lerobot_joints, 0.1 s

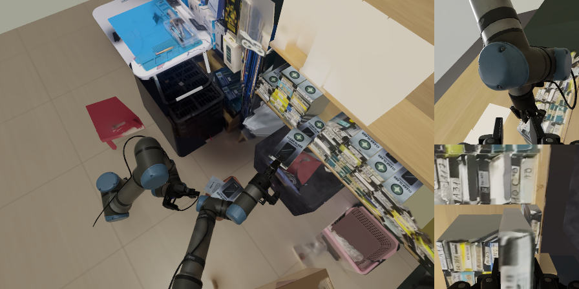R joints -48 -106 -99 26 63 89, 699 -103 511, 97 23 0, 0 0 -100, 30. L joints -104 -131 -132 130 63 65, 340 34 338, 47 -61 63, 41 -48 -77, 30. Camera 249 -277 1462, 26 36 -90, 82 -57 0
{"right_j1.pos": -48.2, "right_j2.pos": -106.1, "right_j3.pos": -98.9, "right_j4.pos": 26.0, "right_j5.pos": 62.7, "right_j6.pos": 89.4, "right_grip.pos": 35, "left_j1.pos": -104.1, "left_j2.pos": -130.8, "left_j3.pos": -132.4, "left_j4.pos": 129.6, "left_j5.pos": 63.0, "left_j6.pos": 64.8, "left_grip.pos": 35}

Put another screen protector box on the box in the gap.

{"right_j1.pos": -48.9, "right_j2.pos": -107.6, "right_j3.pos": -97.5, "right_j4.pos": 26.6, "right_j5.pos": 63.4, "right_j6.pos": 89.4, "right_grip.pos": 0, "left_j1.pos": -105.5, "left_j2.pos": -130.9, "left_j3.pos": -135.6, "left_j4.pos": 126.8, "left_j5.pos": 64.7, "left_j6.pos": 71.1, "left_grip.pos": 34}
